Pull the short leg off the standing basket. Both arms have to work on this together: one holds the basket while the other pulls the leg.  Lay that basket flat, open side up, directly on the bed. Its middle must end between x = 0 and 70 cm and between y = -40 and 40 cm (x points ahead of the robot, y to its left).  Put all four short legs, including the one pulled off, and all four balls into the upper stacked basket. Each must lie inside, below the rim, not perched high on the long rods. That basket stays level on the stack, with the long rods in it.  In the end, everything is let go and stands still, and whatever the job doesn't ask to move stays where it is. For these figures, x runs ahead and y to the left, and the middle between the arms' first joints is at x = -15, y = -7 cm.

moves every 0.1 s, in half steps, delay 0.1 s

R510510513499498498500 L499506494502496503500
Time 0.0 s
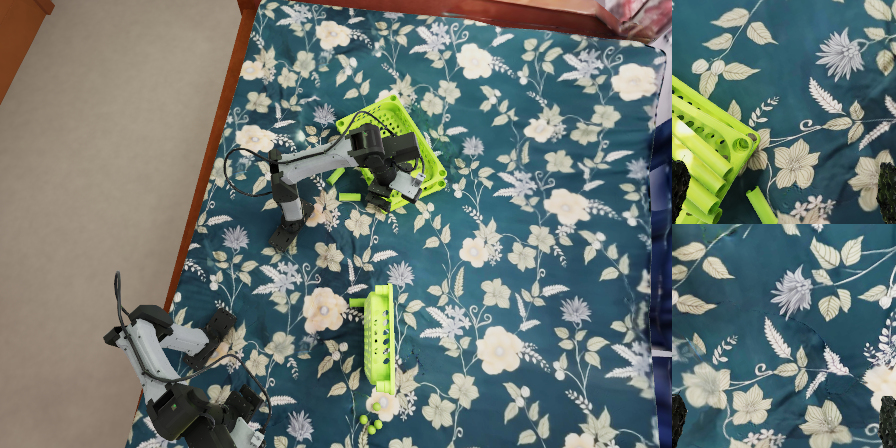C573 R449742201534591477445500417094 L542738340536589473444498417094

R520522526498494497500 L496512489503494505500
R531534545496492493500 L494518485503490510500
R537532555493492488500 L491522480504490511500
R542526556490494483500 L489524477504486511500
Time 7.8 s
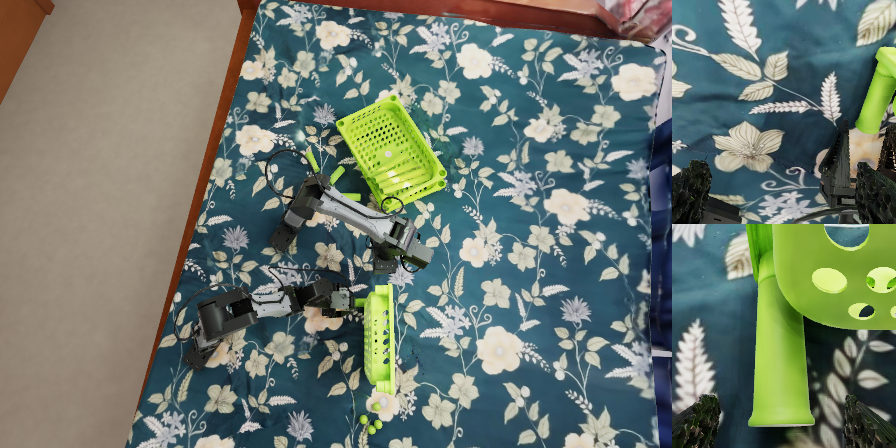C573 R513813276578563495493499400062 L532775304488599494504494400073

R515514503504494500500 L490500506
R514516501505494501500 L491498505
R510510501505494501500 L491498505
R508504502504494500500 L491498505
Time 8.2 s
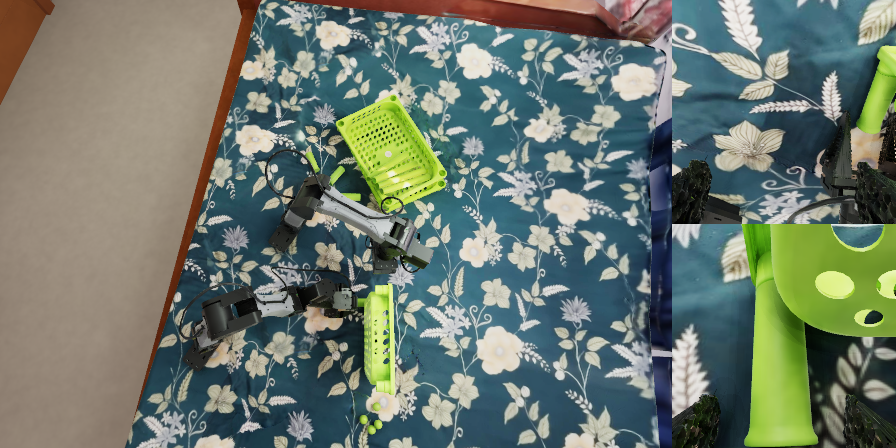C573 R515815275578563494493499400062 L532775304487599494504495400073

R505502504504494500500 L491498505
R505502504504496500500 L491498505
R502504503505496501500 L491498505
R502504503505496501500 L491498505
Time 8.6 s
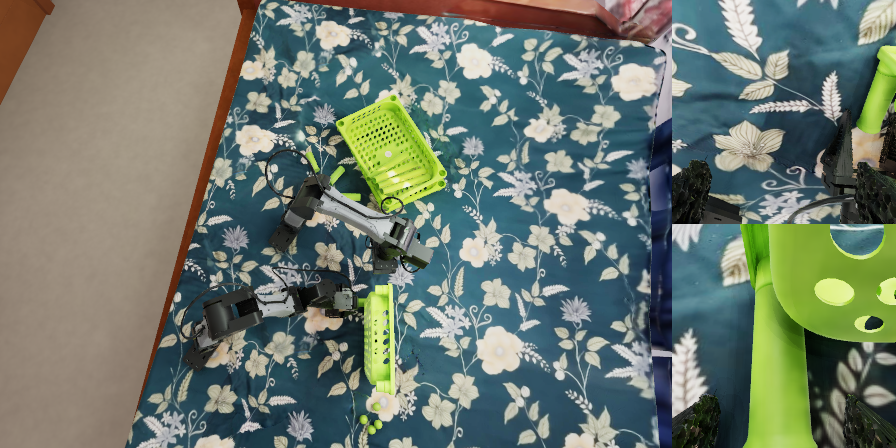C573 R515815275578562495494499400062 L532775304487599494504495400073

R502504503505496501500 L493498504
R502504503505496501500 L495498503
R502504503505496501500 L497498502
R502504503505496501500
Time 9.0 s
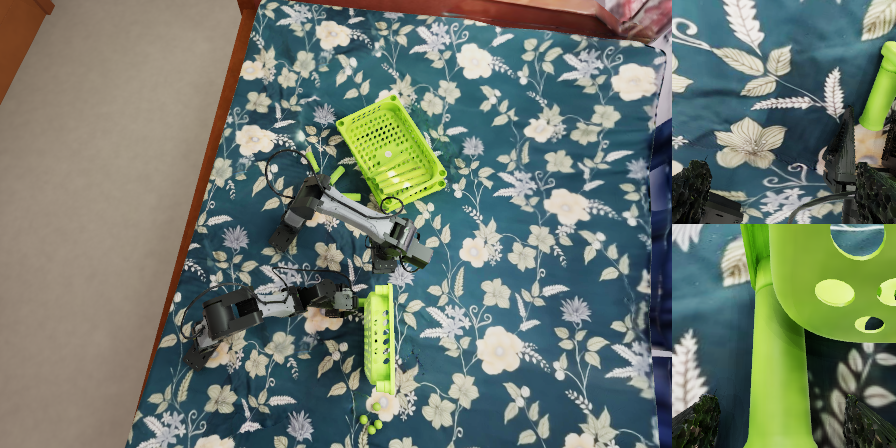C573 R515815275578562495494499400062 L531775304486599495504495400073

R502504503505496501500
R502504503505496501500
R501504502
hold
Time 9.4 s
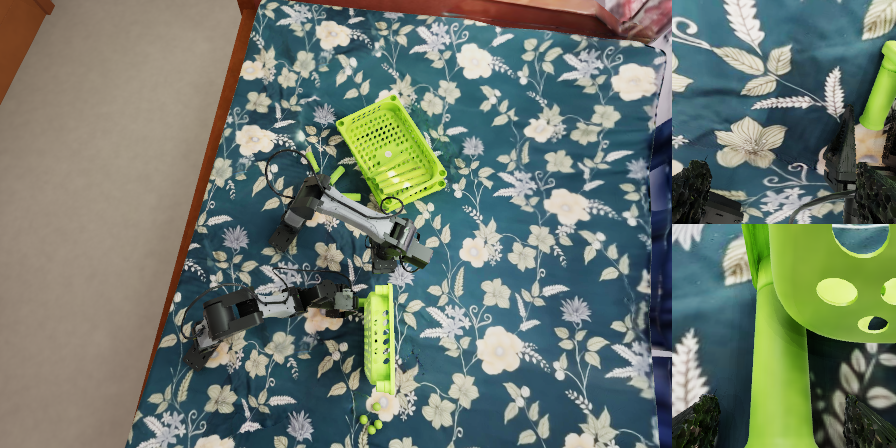C573 R516815275578563496495501400062 L531775304486599495504495400073

hold
hold
hold
hold
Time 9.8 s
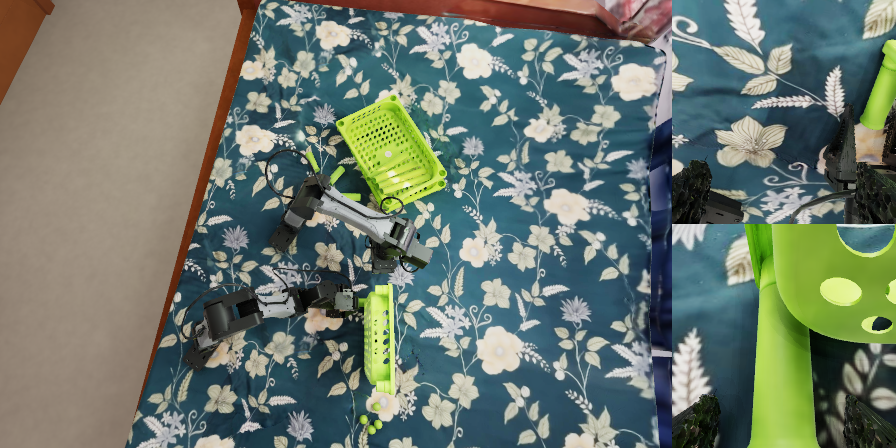C573 R516815276578563497495502400062 L531775304485599495504495400073

hold
R500500500500500500460
R500500500500500500460
R498500501500500500460
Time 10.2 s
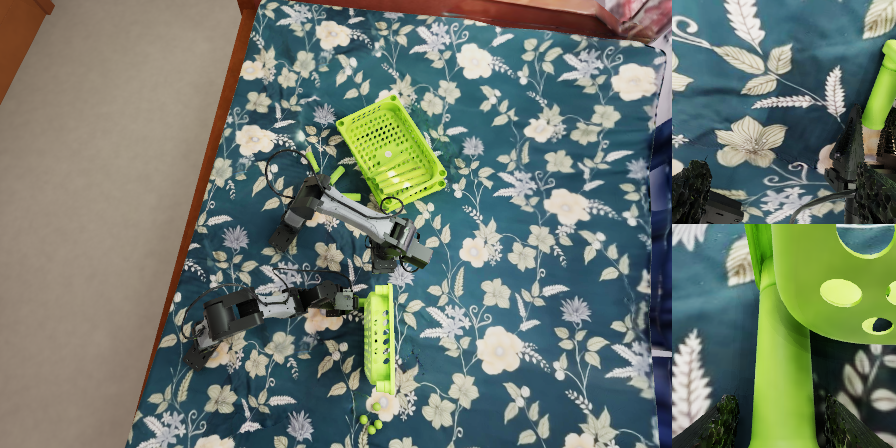C573 R516815276578563498496502400036 L531775304485599495504495400073

R498500501500500500472
R499500498498500501473
R499500498498500501473
R495500499
R492500498498498501490
R485500495498492501490
R478500494498488501490
